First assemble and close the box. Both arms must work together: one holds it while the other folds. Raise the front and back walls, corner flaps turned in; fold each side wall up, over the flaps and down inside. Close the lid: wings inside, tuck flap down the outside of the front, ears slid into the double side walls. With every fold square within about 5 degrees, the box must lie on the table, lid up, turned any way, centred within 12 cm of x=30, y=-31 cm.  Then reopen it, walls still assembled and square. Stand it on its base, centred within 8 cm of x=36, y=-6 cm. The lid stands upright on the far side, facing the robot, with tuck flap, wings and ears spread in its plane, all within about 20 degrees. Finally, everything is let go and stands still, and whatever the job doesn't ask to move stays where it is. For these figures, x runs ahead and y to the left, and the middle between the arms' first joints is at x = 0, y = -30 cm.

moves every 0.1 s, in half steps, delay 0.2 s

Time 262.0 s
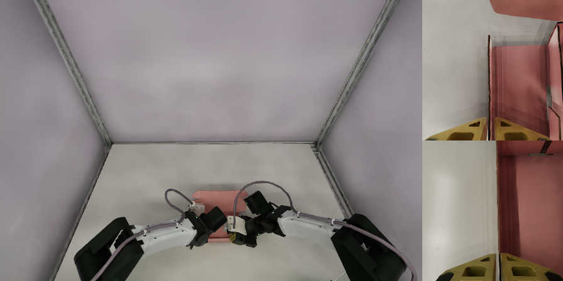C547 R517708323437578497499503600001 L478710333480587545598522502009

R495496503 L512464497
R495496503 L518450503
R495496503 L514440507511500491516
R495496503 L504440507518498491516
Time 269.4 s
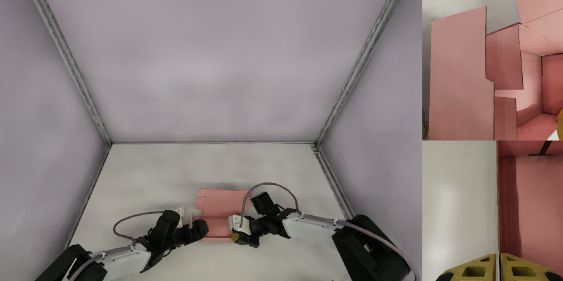C547 R518707323429571496498504600001 L486707331562563547571430502089

R495506503502504485500 L500484519503492498495
R495508503502504485500 L503482519503494498495
R497506502501504487500 L503480519503494498491
R497506502501502490500 L506476520503494498493
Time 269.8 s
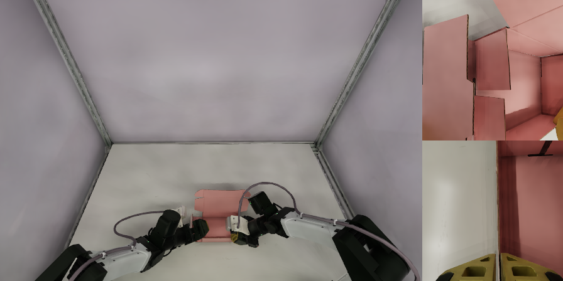C547 R518708323433574497498503600001 L487707332561563547571430502086

R498504504500502493500 L509476518503494498490
R497504502501502494500 L510476515502494499493
R497504502 L513478513500494500495
R495504503 L513480513501492502500
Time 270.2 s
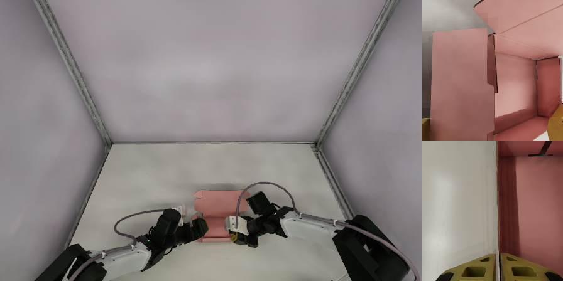C547 R518708323435576497499503600001 L488706333562562548570429501074

R495504503 L512484511501492502500
R495504503 L509488511499492503500
R495504503 L508490512498492501500
R495504503 L507492515498492501500
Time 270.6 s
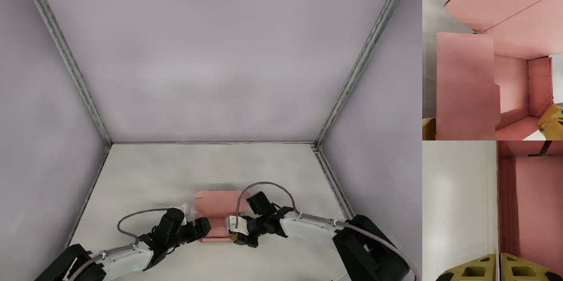C547 R518708323435576497499503600001 L490704333563561548570429500071

R497502502 L506496513498492501500
R497502502 L503498512498492504500
L502496511499492503500
L500492512499492503500
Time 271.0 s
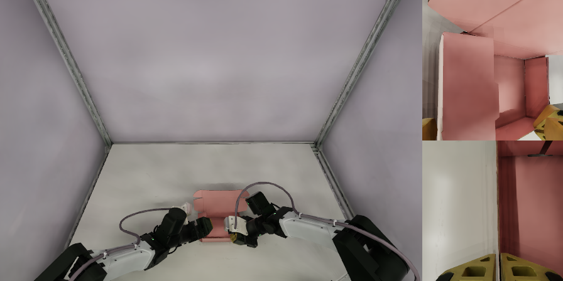C547 R517708323437577498499502600001 L492703333563561548570428500071

L499494513498492501500
L497494514498492501500
L498494511498492501500
L498494511498492501500
